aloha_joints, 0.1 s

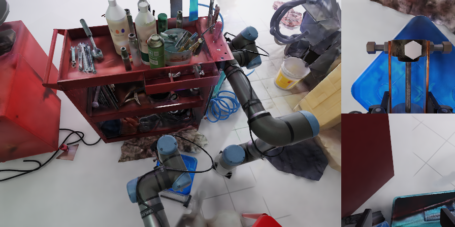R joints -129 -84 -92 -73 107 -38, 377 -686 413, 46 0 -89, 2 -100 1, 88. L joints -123 -77 -103 -92 91 -9, 255 -12 317, 0 0 -100, -41 -91 0, 47. Camera 102 184 1296, 28 -41 -87, -82 -57 0
[-2.147, -1.339, -1.798, -1.606, 1.582, -0.158, 0.54, -2.252, -1.466, -1.613, -1.282, 1.862, -0.656, 1.00]

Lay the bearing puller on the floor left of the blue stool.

[-2.032, -1.301, -1.733, -1.688, 1.587, -0.006, 0.09, -2.252, -1.466, -1.613, -1.282, 1.862, -0.656, 1.00]
